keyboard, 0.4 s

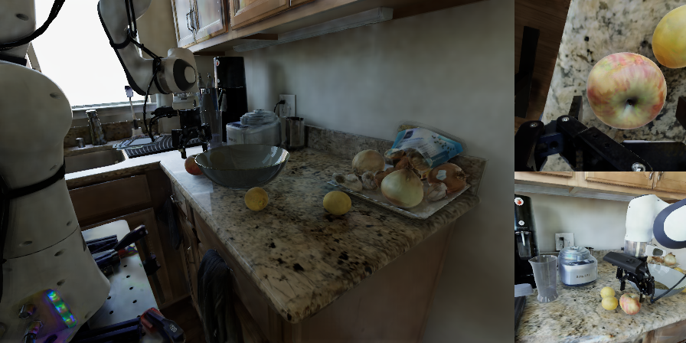R -237 261 862, 0 100 -2, 65 1 76, 88. Camera 333, -2 36 93, 100 5 0

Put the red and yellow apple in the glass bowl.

> d1 f26 w1
